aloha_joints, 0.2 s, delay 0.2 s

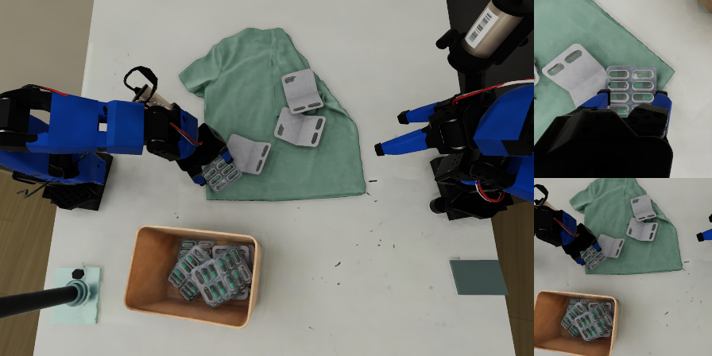R joints 37 -86 54 81 70, 51 -179 134, 28 61 -74, 71 -65 -26, 61. L joints -14 6 23 44 -146, 24 78 32, 4 -28 -96, -61 75 -24, 49. Camera -108 -38 498, 23 7 -97, 3 -100 -7
[-0.246, 0.113, 0.393, 0.777, -2.552, 0.43, 0.649, -1.506, 0.947, 1.406, 1.226, 0.54]

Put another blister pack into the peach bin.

[-0.216, -0.073, 0.233, 1.137, -2.553, 0.37, 0.649, -1.506, 0.947, 1.406, 1.226, 0.54]
